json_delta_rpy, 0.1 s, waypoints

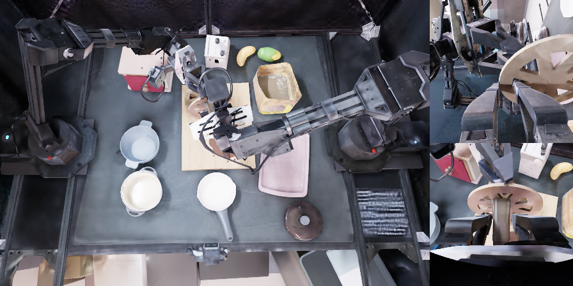R 36 -10 183, 69 24 -68, 31 -95 -1, 24. L 83 1 201, -85 -52 1, -1 0 -100, 16. Camera -282 -15 874, 32 0 -95, -2 -100 -1

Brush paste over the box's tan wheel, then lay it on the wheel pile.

{"right": {"position": {"x": 4.4, "y": -10.1, "z": -1.7}, "rotation": {"roll": 0.1, "pitch": 0.0, "yaw": -0.3}, "grip": 0.00}, "left": {"position": {"x": -0.8, "y": 0.0, "z": -0.1}, "rotation": {"roll": -0.2, "pitch": -0.2, "yaw": 0.1}, "grip": 0.00}}
